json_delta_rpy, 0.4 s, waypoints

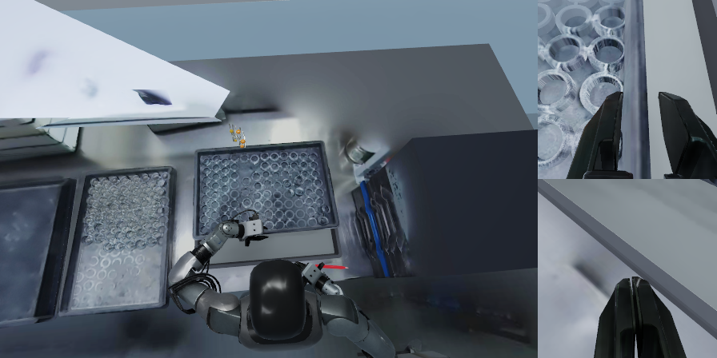R 134 -86 20, 61 63 -48, 72 -69 1, 0. L 246 30 68, 0 -80 -60, -100 -2 1, 25. Camera 73 33 1053, 37 -2 -93, -5 -100 1

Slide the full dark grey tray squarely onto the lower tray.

{"right": {"position": {"x": 7.3, "y": 1.1, "z": 0.9}, "rotation": {"roll": 0.0, "pitch": -0.3, "yaw": 0.0}}, "left": {"position": {"x": -4.2, "y": -6.3, "z": -10.0}, "rotation": {"roll": -0.1, "pitch": 0.5, "yaw": 0.5}, "grip": 0.00}}
